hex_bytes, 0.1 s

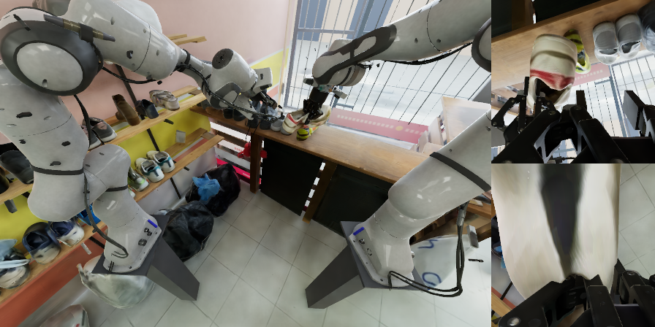R 295 454 782, -19 98 5, 30 11 -95, 18. L 107 354 762, 52 67 53, -61 -14 78, 44. Camera 716, -1 69 72, 100 2 0

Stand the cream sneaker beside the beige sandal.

77F7C78037E380075DFF17DB7CD89982280A824800
